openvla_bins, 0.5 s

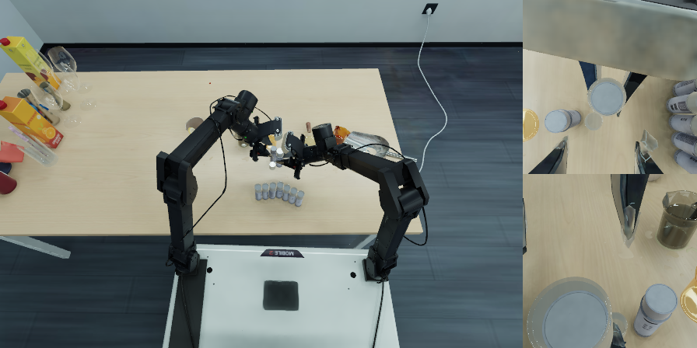R 69 -53 1000, -84 11 54, 20 -85 48, 23. L 25 -84 951, 58 41 70, -3 87 -48, 43. Camera 957, -1 -47 -88

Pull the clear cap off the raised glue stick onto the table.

128 128 129 127 128 128 0 146 130 131 128 128 128 129
